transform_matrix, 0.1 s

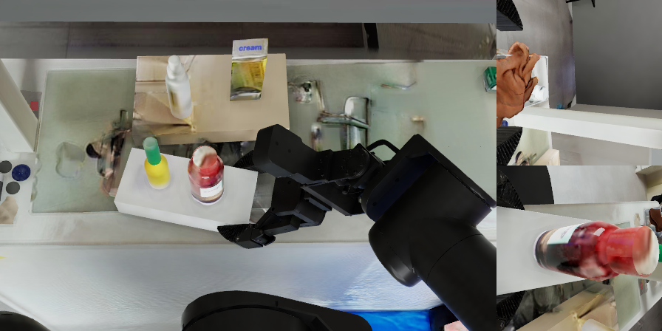R 312 -219 21, 16 69 -71, 98 -21 1, 85. L 260 222 164, 95 -15 -27, -15 -99 1, 105. Camera 5 -214 857, 40 -4 -92, -2 -100 3
right matrix: 0.144 0.977 0.157 0.312 0.693 -0.212 0.689 -0.219 0.706 0.009 -0.708 0.021; gripper: 0.085
left matrix: 0.270 -0.149 0.951 0.260 -0.030 -0.989 -0.146 0.222 0.963 0.011 -0.271 0.164; gripper: 0.105

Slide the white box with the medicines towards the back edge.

right matrix: 0.141 0.979 0.147 0.312 0.699 -0.204 0.686 -0.250 0.701 0.006 -0.713 0.020; gripper: 0.080
